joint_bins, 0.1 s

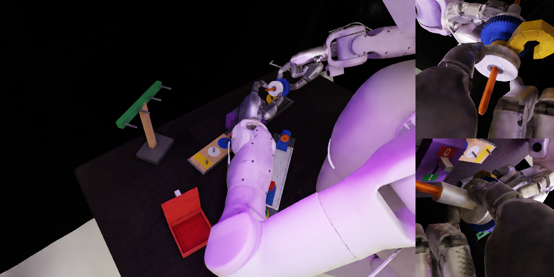R joints 75 -70 7 119 -76 9 -22, 410 -101 213, -3 57 -82, -100 6 8, 15, tips -53 -84 193, -47 -102 193, -28 -77 100, -9 -79 93, 10 -87 83. L joints 37 -41 27 101 -70 -20 12, 407 -25 227, 2 -99 -11, 100 2 0, 43, tips -53 71 198, -53 126 200, -23 75 103, -3 77 97, 16 85 87. Camera 59 525 703, 52 -42 -75, -63 -78 -1

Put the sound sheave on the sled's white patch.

128 128 128 128 128 128 128 0 128 128 128 128 128 128 128 128 128 128 128 128 128 128 128 127 125 129 130 130 129 129 0 128 128 128 128 128 128 128 128 128 128 128 128 128 128 128
